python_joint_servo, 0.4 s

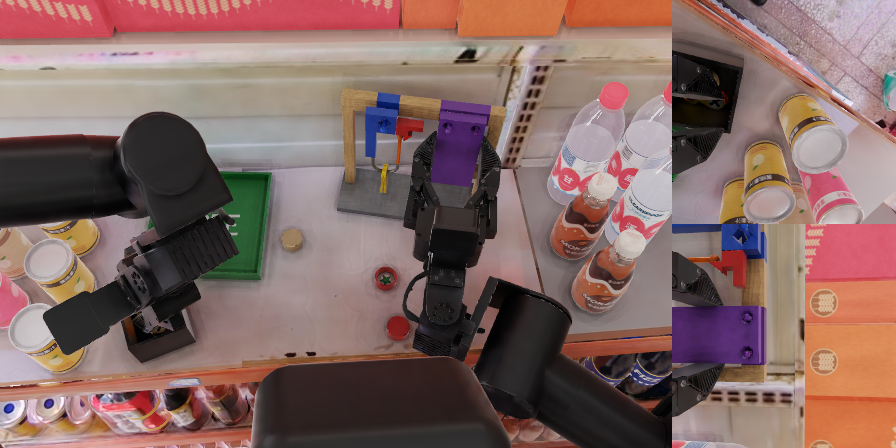R joints 160 -146 -135 -136 -37 25 -72, 508 -123 150, 99 -16 0, -16 -99 0, 56. L joints 49 140 48 -119 -11 -71 -82, 324 287 66, 17 47 -87, 75 51 42, 29. Camera 1 -2 852, 49 4 -87, 2 -100 -4
right.servo_j([2.786, -2.547, -2.358, -2.367, -0.653, 0.437, -1.249])
right.gripper.move(0.056)
left.servo_j([0.848, 2.439, 0.839, -2.081, -0.200, -1.240, -1.424])
left.gripper.move(0.029)

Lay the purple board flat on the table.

right.servo_j([2.789, -2.544, -2.351, -2.400, -0.656, 0.456, -1.272])
right.gripper.move(0.044)
left.servo_j([0.763, 2.335, 0.942, -2.024, -0.133, -1.397, -1.332])
left.gripper.move(0.036)
